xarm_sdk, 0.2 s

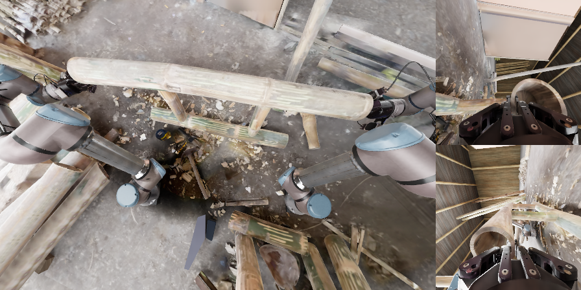R 394 -511 396, -18 98 7, -3 7 -100, 11. L 542 626 381, 34 -94 10, 1 11 99, 13. Camera 82 7 969, 25 3 -97, 5 -100 -2
right.set_servo_cartesian([393.9, -511.5, 395.8, -86.0, 0.8, 10.4])
right.set_gripper_position(111)
left.set_servo_cartesian([542.0, 626.2, 381.0, 84.3, 3.0, 19.5])
left.set_gripper_position(128)

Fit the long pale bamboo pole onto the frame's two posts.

right.set_servo_cartesian([394.0, -512.3, 390.3, -86.0, 0.8, 10.6])
right.set_gripper_position(4)
left.set_servo_cartesian([542.0, 626.2, 375.4, 84.1, 3.1, 19.2])
left.set_gripper_position(0)
